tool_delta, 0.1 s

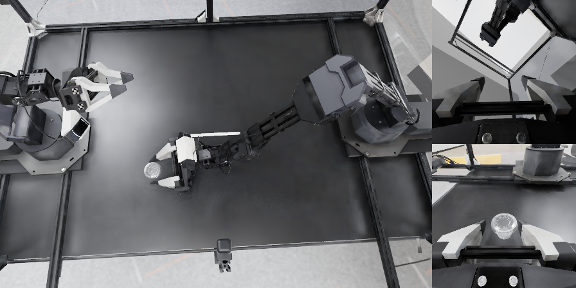R -166 747 191, -96 23 -15, -15 0 99, 57. L -185 479 311, 100 -2 9, -6 63 77, 66. Camera 773, 0 94 34, 100 0 0

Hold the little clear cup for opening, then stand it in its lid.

R491505503499499501494 L500500500
